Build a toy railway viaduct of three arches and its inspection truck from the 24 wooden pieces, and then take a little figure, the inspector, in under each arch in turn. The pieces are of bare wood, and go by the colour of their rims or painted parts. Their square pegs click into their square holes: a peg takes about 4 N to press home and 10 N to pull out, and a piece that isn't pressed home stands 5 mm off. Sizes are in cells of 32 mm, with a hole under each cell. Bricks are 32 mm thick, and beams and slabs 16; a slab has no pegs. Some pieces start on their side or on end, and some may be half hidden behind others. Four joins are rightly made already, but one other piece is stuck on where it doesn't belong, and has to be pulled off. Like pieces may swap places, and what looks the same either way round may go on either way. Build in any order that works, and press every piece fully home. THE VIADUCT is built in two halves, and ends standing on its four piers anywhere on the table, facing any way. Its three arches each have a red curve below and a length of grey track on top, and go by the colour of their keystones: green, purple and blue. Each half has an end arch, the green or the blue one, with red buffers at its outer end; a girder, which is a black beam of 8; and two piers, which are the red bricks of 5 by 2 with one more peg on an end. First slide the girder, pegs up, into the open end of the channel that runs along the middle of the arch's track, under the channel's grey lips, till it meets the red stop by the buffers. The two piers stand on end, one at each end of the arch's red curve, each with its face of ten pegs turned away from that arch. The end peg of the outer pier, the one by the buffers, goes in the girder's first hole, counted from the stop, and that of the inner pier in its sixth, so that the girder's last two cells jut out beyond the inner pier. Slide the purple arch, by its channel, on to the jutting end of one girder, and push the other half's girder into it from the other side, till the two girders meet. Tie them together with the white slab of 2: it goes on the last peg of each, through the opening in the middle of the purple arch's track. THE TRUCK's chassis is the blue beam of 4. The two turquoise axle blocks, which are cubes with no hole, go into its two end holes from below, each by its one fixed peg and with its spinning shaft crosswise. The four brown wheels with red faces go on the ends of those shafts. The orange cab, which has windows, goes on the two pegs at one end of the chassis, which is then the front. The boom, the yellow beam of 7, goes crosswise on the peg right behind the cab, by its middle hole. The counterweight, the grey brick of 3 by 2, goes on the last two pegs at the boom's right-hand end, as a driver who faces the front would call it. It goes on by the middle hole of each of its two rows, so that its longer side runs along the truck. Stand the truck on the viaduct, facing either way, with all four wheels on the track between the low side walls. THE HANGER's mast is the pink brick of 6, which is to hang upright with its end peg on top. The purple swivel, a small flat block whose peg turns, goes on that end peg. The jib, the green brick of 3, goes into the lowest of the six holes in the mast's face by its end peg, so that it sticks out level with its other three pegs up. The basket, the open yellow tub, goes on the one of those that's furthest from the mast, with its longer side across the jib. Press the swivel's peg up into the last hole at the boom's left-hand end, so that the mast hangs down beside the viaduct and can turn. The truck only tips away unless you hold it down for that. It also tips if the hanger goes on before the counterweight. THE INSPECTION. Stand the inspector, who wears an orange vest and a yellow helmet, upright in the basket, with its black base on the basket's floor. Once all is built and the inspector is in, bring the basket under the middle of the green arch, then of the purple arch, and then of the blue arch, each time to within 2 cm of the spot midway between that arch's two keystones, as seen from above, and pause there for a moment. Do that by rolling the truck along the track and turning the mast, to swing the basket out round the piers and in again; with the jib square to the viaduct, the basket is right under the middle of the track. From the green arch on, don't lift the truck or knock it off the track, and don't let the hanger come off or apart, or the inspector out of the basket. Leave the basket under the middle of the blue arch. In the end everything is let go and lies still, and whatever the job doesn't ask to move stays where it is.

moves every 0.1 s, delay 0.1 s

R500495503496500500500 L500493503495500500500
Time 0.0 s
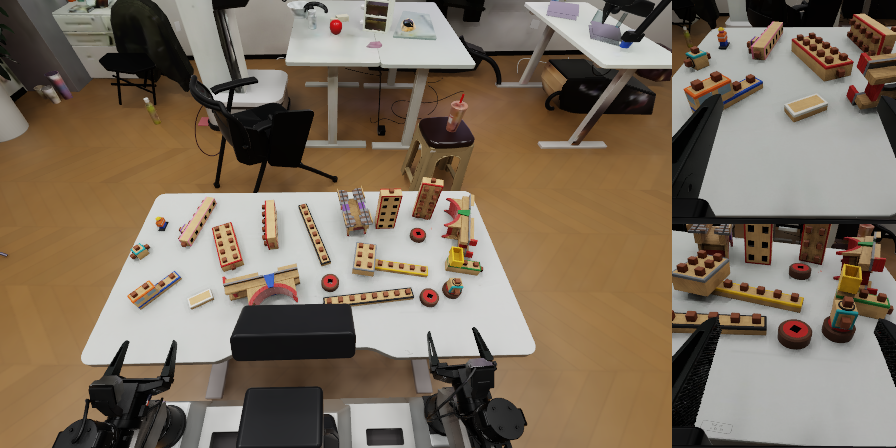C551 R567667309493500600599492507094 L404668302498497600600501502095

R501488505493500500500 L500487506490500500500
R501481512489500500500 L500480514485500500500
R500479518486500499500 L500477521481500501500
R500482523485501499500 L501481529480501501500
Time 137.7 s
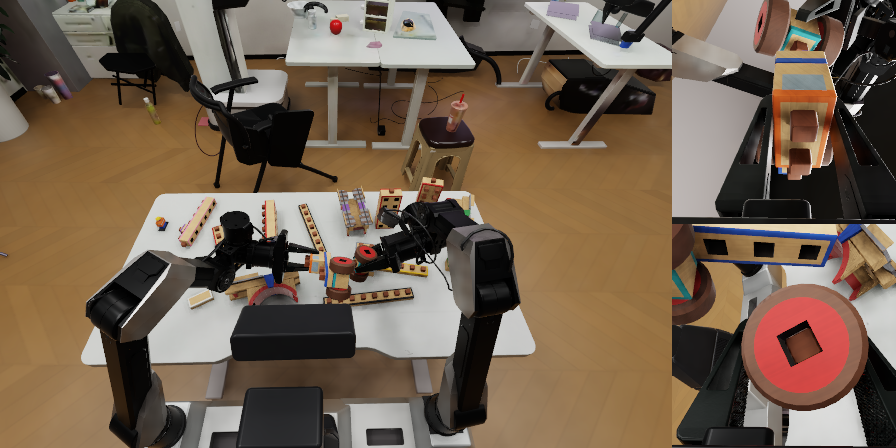C551 R515651341406529481499553585052 L491650344599513499511424564031

R507498505 L464505505488485507490
L464504505488485507490
L464504504488486507490
L463505504487486507490
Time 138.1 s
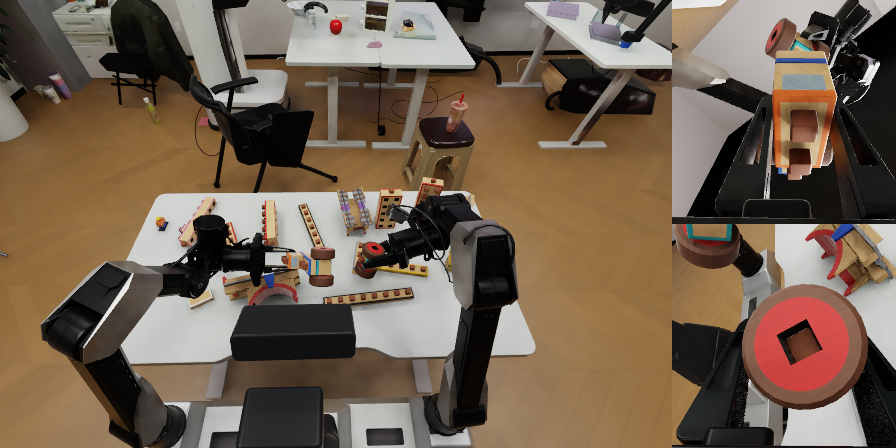C551 R518650343406529482500554584052 L477652345596523515503437577031

L463505504487485506490
L463504505488485506490
L464504504488485507490
L464503504488485507490
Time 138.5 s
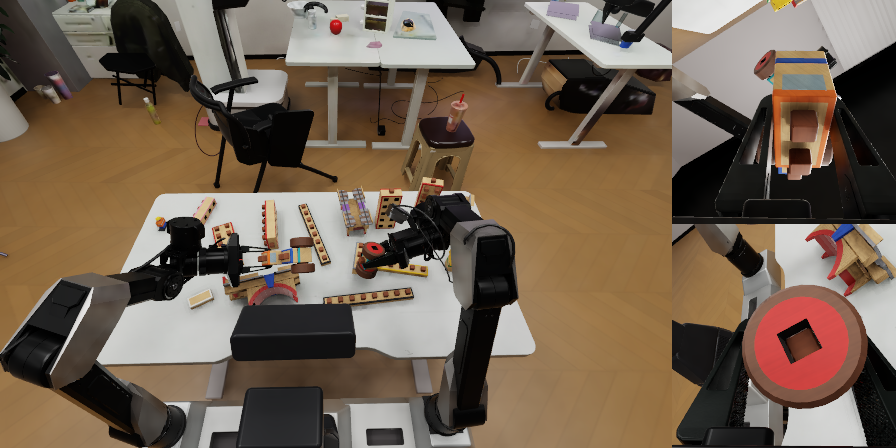C551 R518650343406529482500554584052 L463654347589535529491451587031

L464502504489486506490
L464502505489486506490
L464503504489485506490
L464502504489485506490
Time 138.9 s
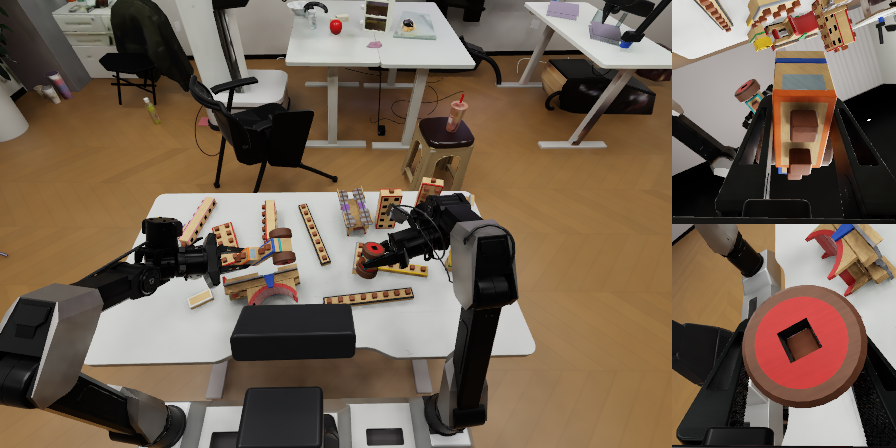C551 R518650343406529482500554584052 L449656348578548539477465591031

L464502503488486506490
L464503504488486506490
L464503504489485506490
L464503503489485507490
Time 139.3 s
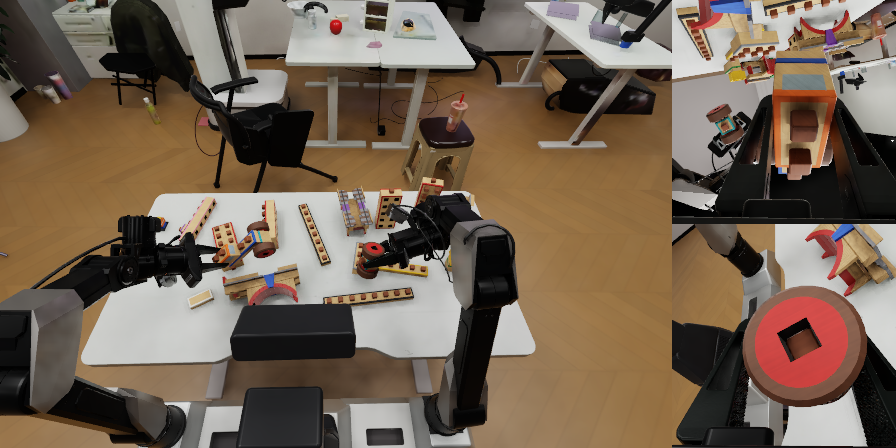C551 R518650343406529482500554584052 L434658349565561544461477589031

L464503503488486506490
L464504503488486506490
L464505504488486506490
L465506503488486506490
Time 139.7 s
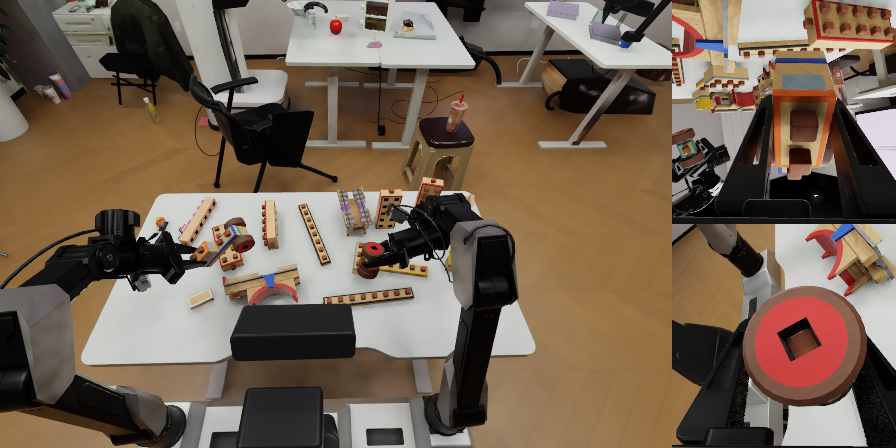C551 R518650343406529482500554584052 L420659350550574545446486583031

L464506503488485506490
L464506503488485506490
L465506503488486506490
L465507503487486505490
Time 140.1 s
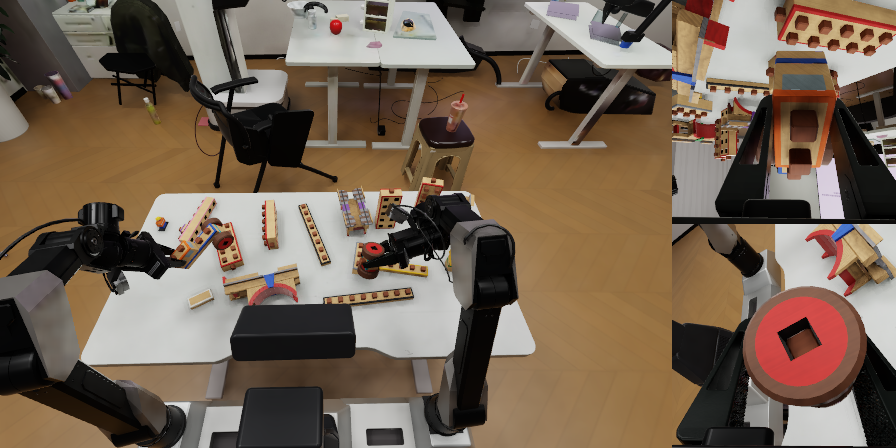C551 R518650343406529482500554584052 L406661350534585541430494572031

L465507502487486505490
L465509502487486506490
L466511502487486506490
L466513503487486505490
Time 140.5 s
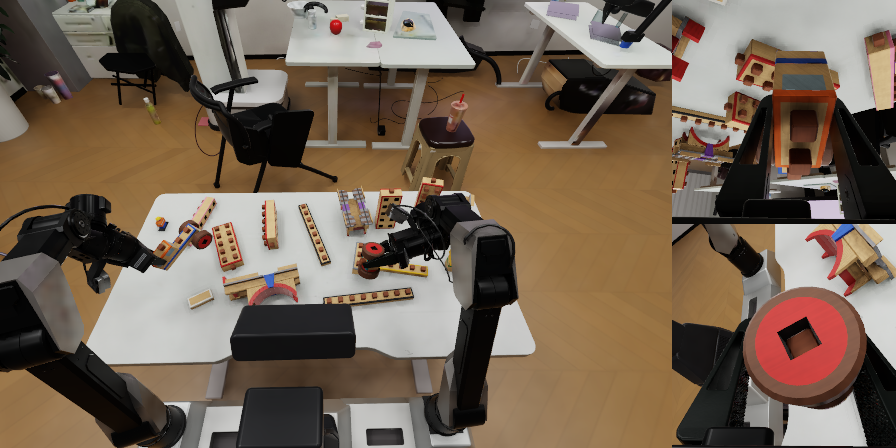C551 R518650343406529482500554584052 L392664351519593531418498557031

L466515502487487505490
L466517502487487505490
L466518502486487505490
L480512501491492503490
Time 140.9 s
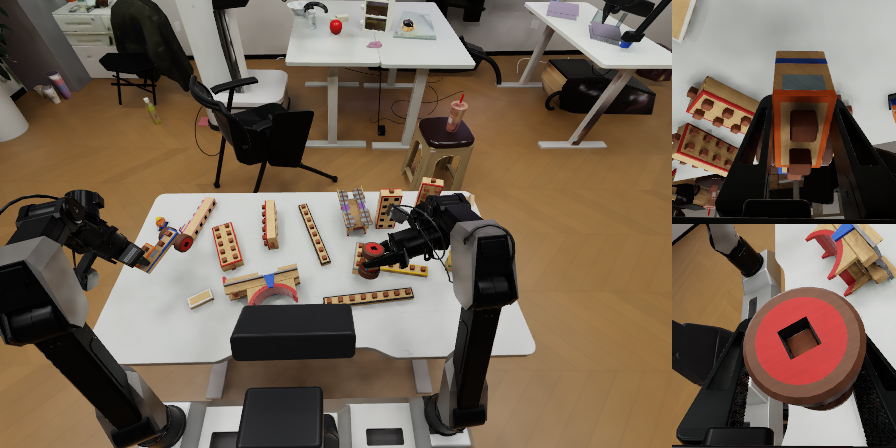C551 R518650343406529482500554584052 L378669352508598517409500540031

L481513501492493502490
L479513500491491503490
L479513501492492504490
L487517500494495502490
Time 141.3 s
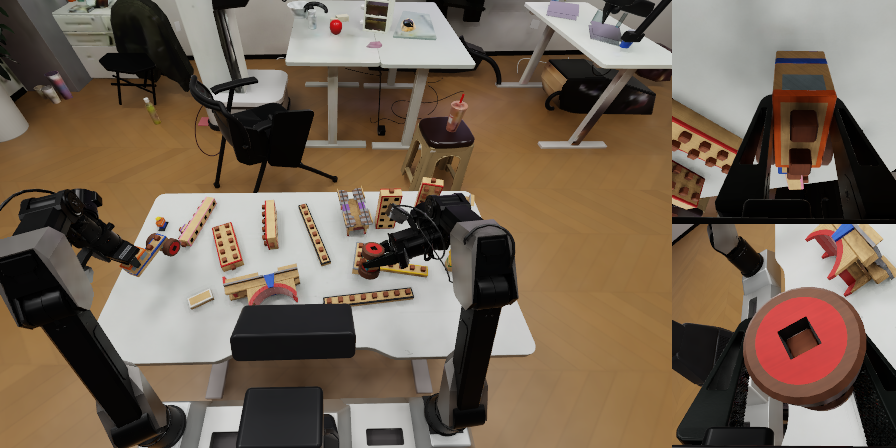C551 R518650343406529482500554584052 L368675353501600506404499528031

L494517498496497500490
L496515497497498500490
L497513497497499500490
L498509497
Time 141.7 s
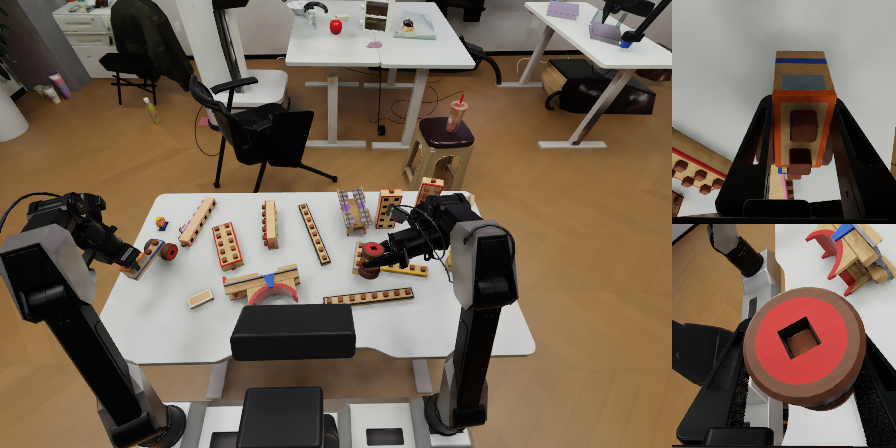C551 R518650343406529482500554584052 L367680353501600502403500526031

L499508497
L499508497
L500509497
L500507497
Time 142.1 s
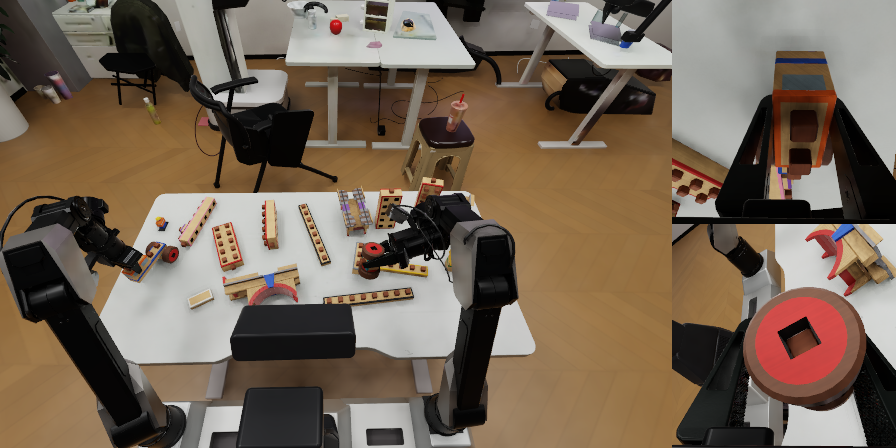C551 R518650343406529482500554584052 L366682353501600502403500525031

L500506497
L500505497
L500503497
L500502496
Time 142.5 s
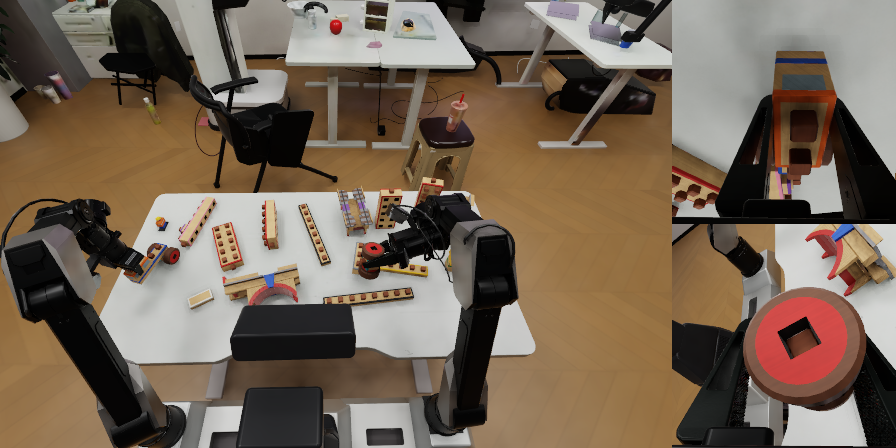C551 R518650343406529482500554584052 L366684353501600502403500526031

L500502496
L500502497
L500502497
L500502497
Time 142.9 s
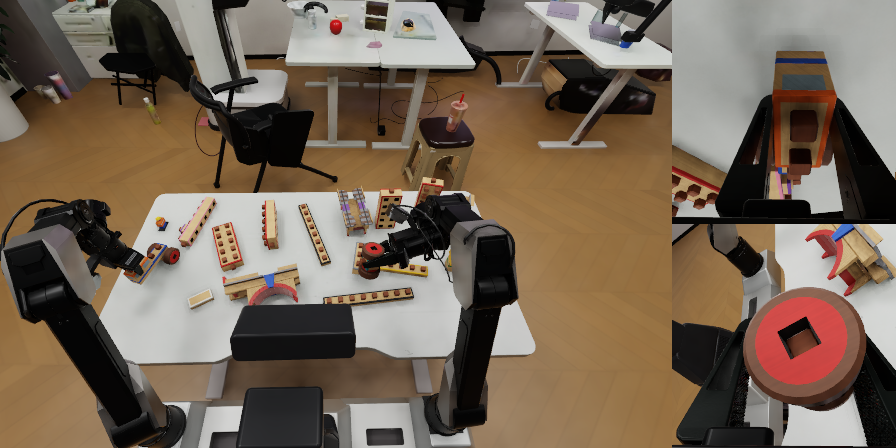C551 R518650343406529482500554584052 L366684353501600503403500525031

L500501497
L500501498
hold
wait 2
R500500500500500500460
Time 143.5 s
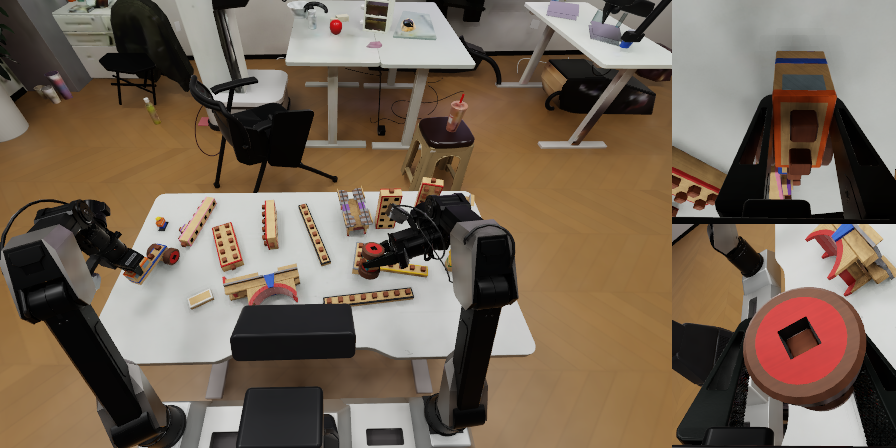C551 R518650343406529482500554584052 L366684353500600502403500525031

R500500500500500500460
R500500500500500500460
R500500500500500500460
R500500500500500500460
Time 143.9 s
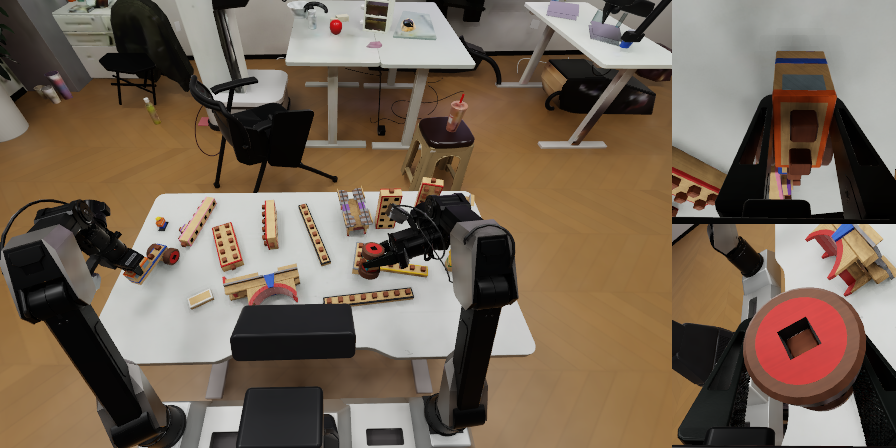C551 R518650343406529482500554584051 L366684353500600502403500525031

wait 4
R511507501502504500490
R522514502503508499490
R530518499504511498490
R531519495505512498490
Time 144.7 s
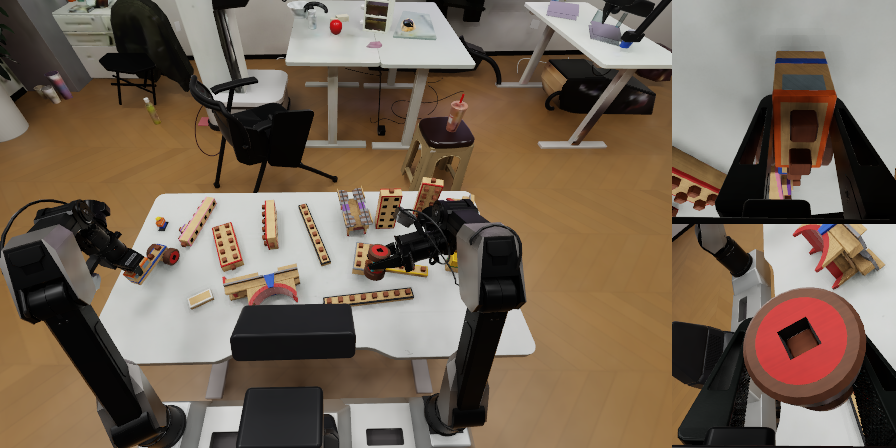C551 R523654344405530489506552585051 L366684353500600502403500525031

R529518494504511498490
R528520491504512498490
R528522488504512497490
R525519486503511497490
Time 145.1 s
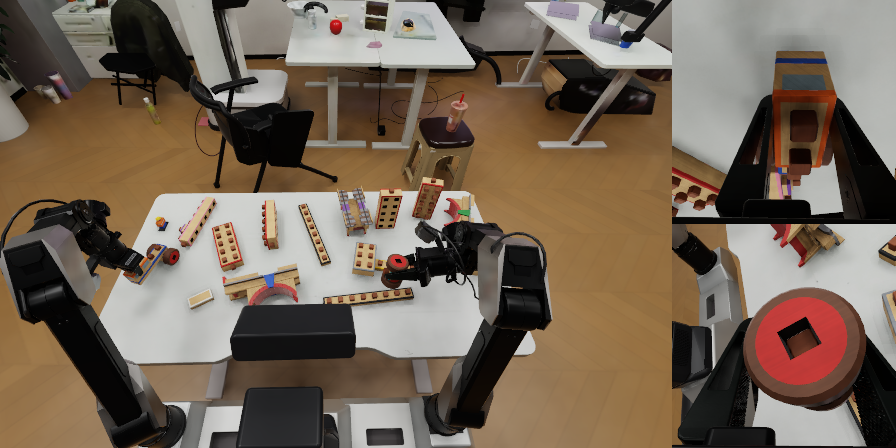C551 R535661342406533506521545587051 L366684353500600502403500525031

R522520484504512498490
R521522481505512497490
R518520481503511497490
R515520480503512497490
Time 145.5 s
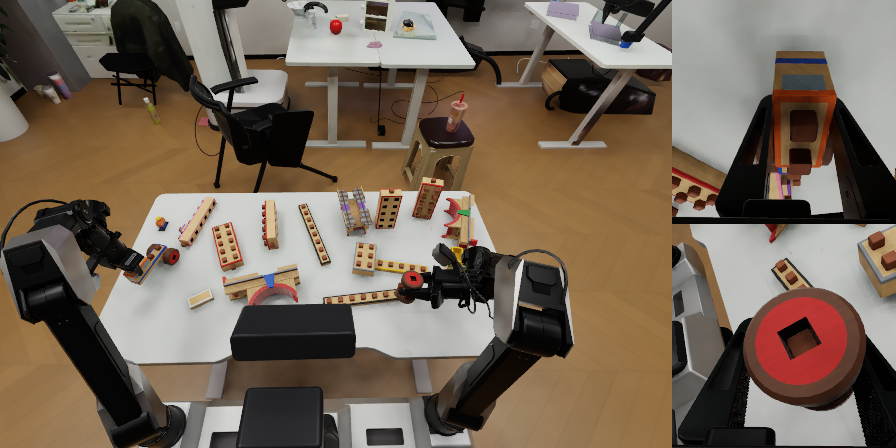C551 R544670337409536522537539584051 L366684353500600502403500525031

R514522477503512497490
R511519478502511497490
R507517482502509497490
R504515485502507498490
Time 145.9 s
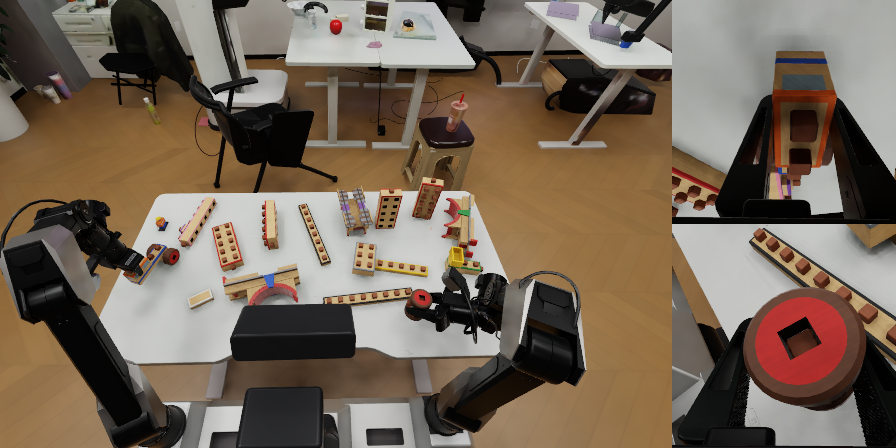C551 R549677329416539537550533580051 L366684353500600502403500525031

R503514487501506499490
R502512489501505499490
R502510491501504498490
R501506494501503499490
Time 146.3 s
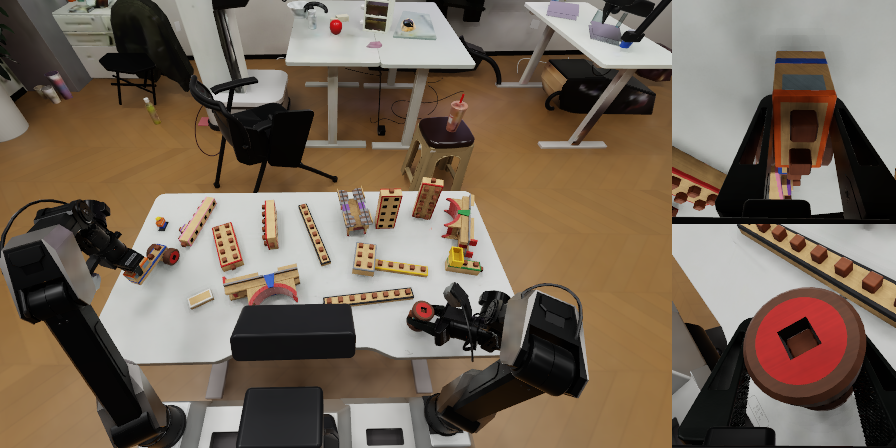C551 R551682325419540544557531576051 L366684353500600502403500525031

R500505497
R500506499
R500508499
R500508499
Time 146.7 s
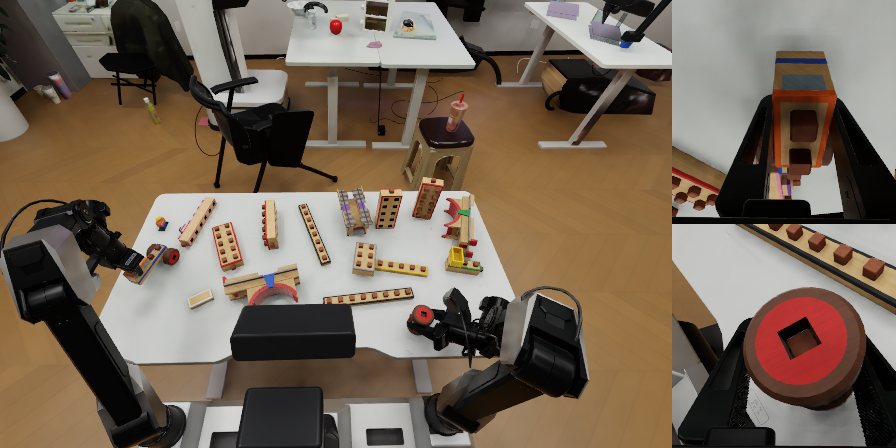C551 R551685324421540546559529575051 L366684353500600502403500525031

R499507498
R499504499
hold
hold
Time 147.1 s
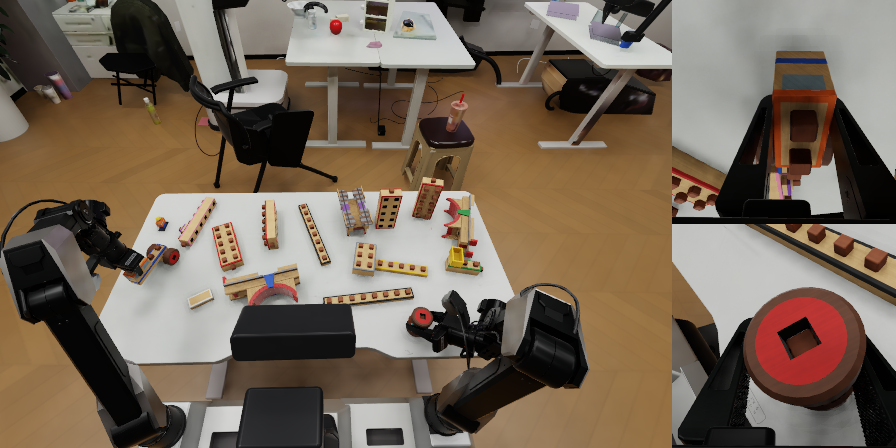C551 R551687324421540546559529575051 L366684353500600502403500525031

hold
hold
R500503500
R500505500500501499490
R500507500
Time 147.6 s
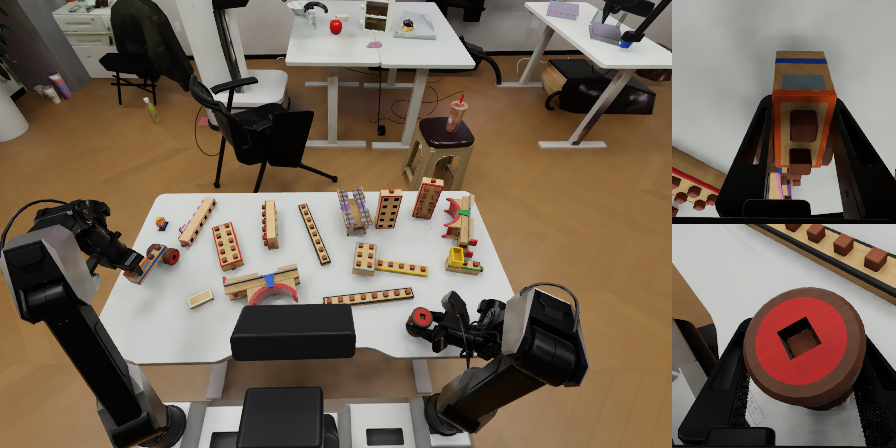C551 R551688324421540546559529575051 L366684353500600502403500525031

R499508499
R499506499
R499504499
R500504500
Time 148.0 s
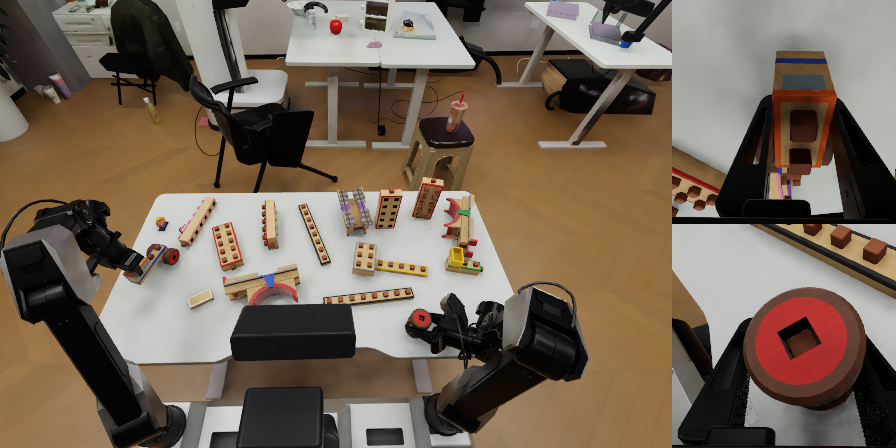C551 R551690324422540547560528575051 L366684353500600502403500525031

R500503500
hold
hold
hold
